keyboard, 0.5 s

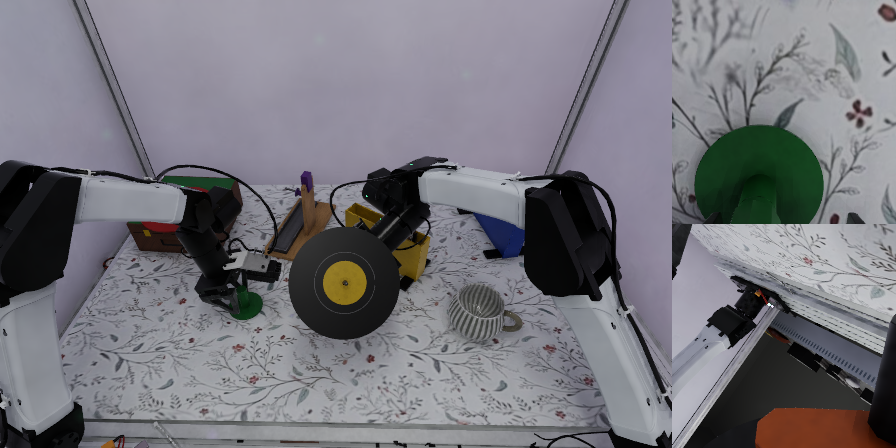R -2 493 430, -74 38 -55, 66 59 -47, 20. L -213 614 485, 27 96 -8, -10 -6 -99, 55. Camera 654, -1 65 76, 100 2 0

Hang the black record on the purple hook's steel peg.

R> x20 L> d12 r76 s40 q18 l18 x5
